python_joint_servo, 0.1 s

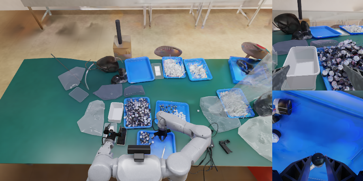R joints -20 -42 -12 -96 170 56 -80, 270 -200 51, -41 -9 -91, 26 -97 -2, 18. L joints 139 -65 -91 -135 -20 9 8, 350 189 187, 95 -16 -26, -16 -99 2, 83. Camera -105 2 1368, 56 2 -83, 1 -100 -1
right.servo_j([-0.351, -0.731, -0.208, -1.677, 2.971, 0.980, -1.399])
right.gripper.move(0.018)
left.servo_j([2.422, -1.131, -1.587, -2.360, -0.351, 0.162, 0.134])
left.gripper.move(0.083)

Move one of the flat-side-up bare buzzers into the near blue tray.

right.servo_j([-0.346, -0.798, -0.277, -1.599, 2.950, 0.997, -1.354])
right.gripper.move(0.011)
